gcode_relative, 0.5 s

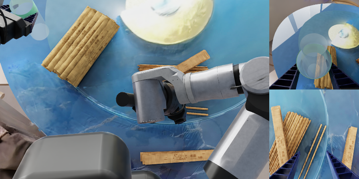R 284 -271 108, 12 -48 -87, -97 -25 0, 65. L 547 159 300, 71 -42 -56, -50 -86 0, 61. Camera 96 -105 1084, 24 -2 -97, -9 -100 0

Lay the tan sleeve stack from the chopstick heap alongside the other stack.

T1 G91 G1 X104.0 Y3.3 Z-21.4 A0.2 B-0.2 C9.8 S66.3
T2 G91 G1 X0.0 Y0.0 Z0.0 A0.0 B0.0 C0.0 S45.0
